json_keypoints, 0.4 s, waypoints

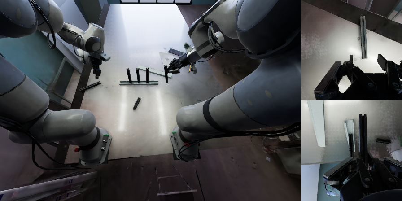R 425 -202 187, 1 73 -69, -100 6 5, 20. L 466 357 112, -23 38 -90, 87 49 -2, 64. Camera -108 -42 704, 49 -5 -87, -4 -100 3
{"right": {"points": [423.6, -289.1, 269.3, 444.5, -203.1, 185.9, 404.6, -200.9, 187.8]}, "left": {"points": [493.2, 311.8, 219.6, 502.2, 377.8, 111.4, 429.2, 337.1, 112.8]}}

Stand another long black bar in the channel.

{"right": {"points": [462.0, -243.0, 218.9, 472.1, -138.9, 159.4, 452.1, -138.8, 159.4]}, "left": {"points": [506.7, 316.5, 207.8, 511.7, 389.3, 103.9, 440.2, 347.4, 104.1]}}
